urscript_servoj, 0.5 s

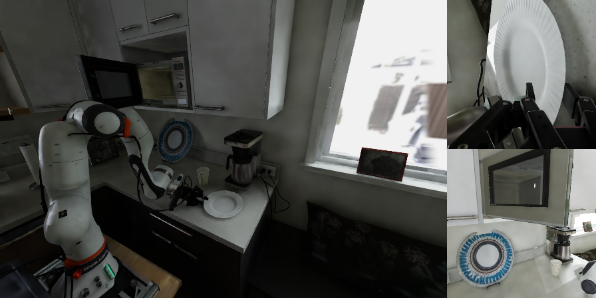R joints -25 11 16 -148 -115 125 67, 479 -215 29, 41 -79 -45, -20 40 -89, 37. Camera -152 -677 648, 82 44 -36, 47 -89 -2
servoj([-0.4278, 0.1999, 0.2856, -2.5749, -2.0062, 2.1878, 1.1682])
rq_move(149)

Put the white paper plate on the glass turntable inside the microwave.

servoj([-0.4265, 0.1999, 0.2845, -2.5749, -2.0062, 2.1878, 1.1660])
rq_move(255)
